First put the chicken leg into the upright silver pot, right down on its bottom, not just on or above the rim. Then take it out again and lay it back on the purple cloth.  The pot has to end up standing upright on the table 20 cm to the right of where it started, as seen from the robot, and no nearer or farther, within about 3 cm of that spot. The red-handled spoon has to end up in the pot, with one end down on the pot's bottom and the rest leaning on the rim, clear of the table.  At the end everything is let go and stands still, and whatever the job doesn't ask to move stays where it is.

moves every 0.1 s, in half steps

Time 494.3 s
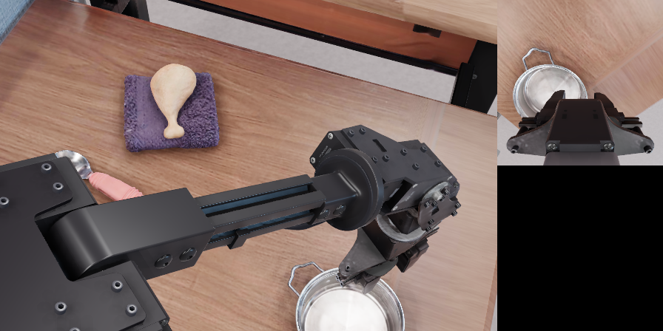C558 R527635309502600502414503448033

R424492536498482502500
R449494524498488500500
R451494525500488500500
R440498530500486500500
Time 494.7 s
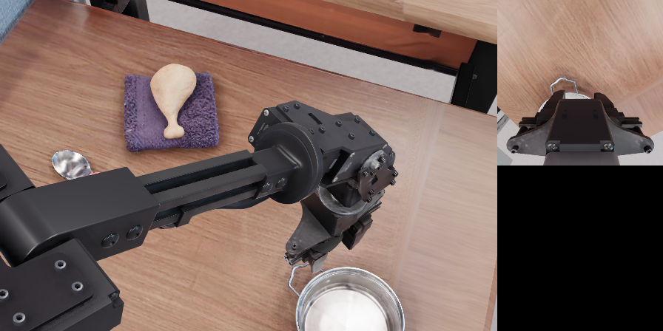C558 R516635314500600501419500441033

R430500534500484500500
R451498525500488498500
R451496523500488498505
R439498527500486500500
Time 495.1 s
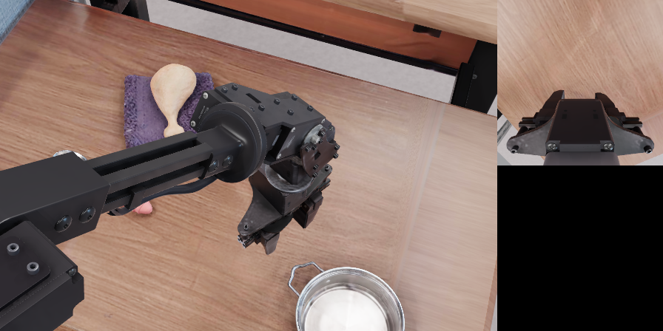C558 R506635319499600502424501436036

R428498532500482500500
R449498524500486498500
R449498522500488498500
R441498528500486500500
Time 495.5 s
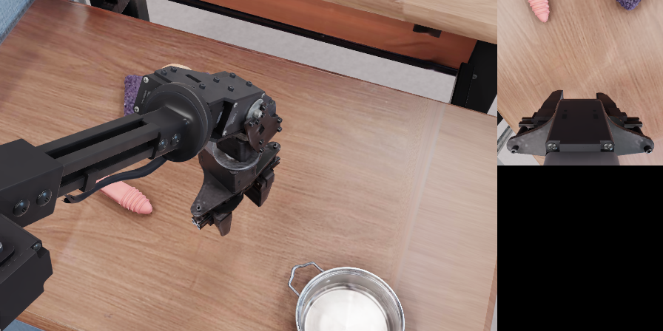C558 R495635325499600502429501429037

R430498532498482500500
R449500522498486500500
R447500520500486500500
R439500523498486498500
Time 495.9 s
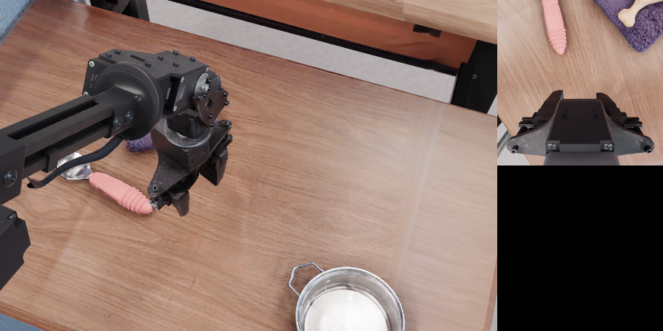C558 R485635330499600502435500424037

R428498530498484498500
R447498522500486500500
R456502517500488500500
R456506517498488500500
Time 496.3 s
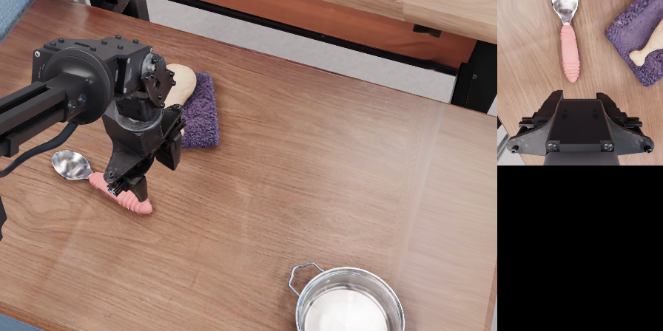C558 R475635334499600501442500419037

R454506519498488500500
R458506517498490500500
R468506515500492498500
R481504508
